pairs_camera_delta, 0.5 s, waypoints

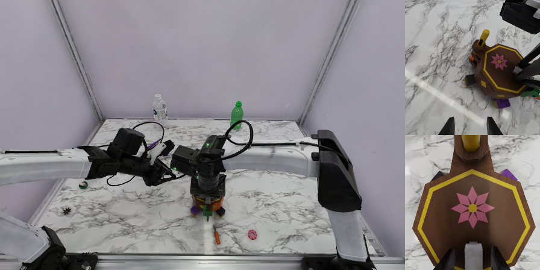R 16 194 644, 0 57 82, 100 5 -3, 31. L -110 133 659, 74 32 60, 50 35 -80, 34. Camera 659, 1 -77 -64

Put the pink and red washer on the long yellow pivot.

R: position x=+4 y=-14 z=-26 rotation rx=-0.1 ry=-0.1 rz=+0.0 grip=+1 | L: position x=+0 y=+0 z=+0 rotation rx=+0.0 ry=+0.0 rz=+0.1 grip=+1
